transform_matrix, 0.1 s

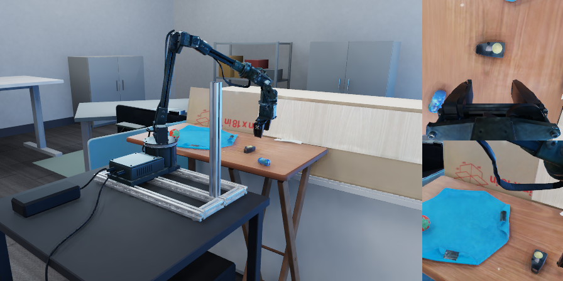R 275 -179 80, 16 10 -98, 98 13 18, 50. Camera -671 -693 337, 77 58 -26, 61 -80 1
matrix: -0.142 0.976 0.164 0.275 0.987 0.126 0.104 -0.179 0.081 0.176 -0.981 0.080; gripper: 0.050

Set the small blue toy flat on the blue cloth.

matrix: -0.035 0.991 0.130 0.249 0.997 0.026 0.070 -0.196 0.066 0.132 -0.989 0.078
